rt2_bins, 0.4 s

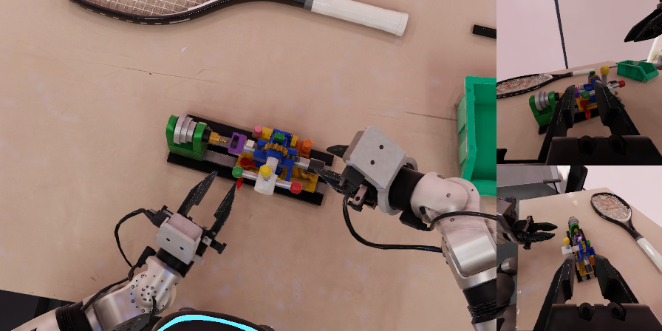R 317 -71 190, 29 80 -52, 95 -32 3, 27. L 273 60 133, 93 -34 12, -33 -94 -5, 27. Camera 81 -19 936, 27 6 -96, 22 -98 0

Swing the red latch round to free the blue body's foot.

0 128 128 128 128 128 128 167 127 131 95 136 163 134 170
